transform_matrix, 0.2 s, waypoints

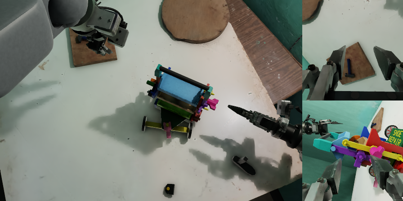R 442 -76 168, 38 92 0, 38 -16 -91, 48. L 589 273 234, 26 -18 -95, -91 28 -31, 45. Camera 183 140 922, 33 2 -94, 6 -100 0
right matrix: 0.844 0.376 0.382 0.442 -0.349 -0.155 0.924 -0.076 0.407 -0.914 0.000 0.168; gripper: 0.048
left matrix: -0.324 -0.909 0.262 0.589 -0.942 0.283 -0.182 0.273 0.092 -0.305 -0.948 0.234; gripper: 0.045

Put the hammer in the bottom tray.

right matrix: 0.801 0.467 0.374 0.438 -0.324 -0.187 0.928 -0.074 0.503 -0.864 0.001 0.178
left matrix: -0.301 -0.909 0.289 0.607 -0.951 0.263 -0.164 0.304 0.073 -0.325 -0.943 0.217; gripper: 0.044
